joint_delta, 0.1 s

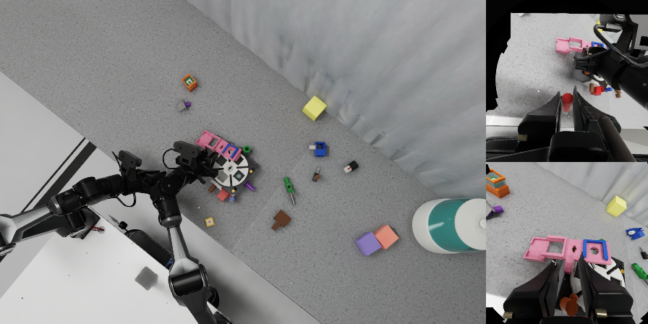R joints 56 125 -110 -49 59 54, 424 62 83, 79 -4 -62, 24 -90 37, 28. L joints -23 61 -39 -9 24 -38, 273 143 110, 68 -36 -64, 7 -84 54, 16. Camera 274 -165 1503, 13 9 -99, 61 -79 1

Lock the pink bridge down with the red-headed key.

R492504511497486510499 L500500500500500500484
